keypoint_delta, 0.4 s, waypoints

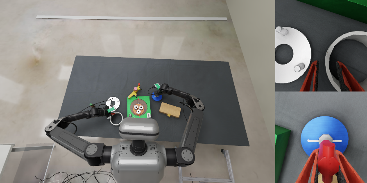R 195 1149 422, -6 98 18, 92 -2 38, 22. L -233 1154 247, 45 87 21, 39 2 -92, 27. Camera 1225, 0 93 37, 100 0 0

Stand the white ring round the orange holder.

R500500500520500508480500492 L500532503500500500506501492
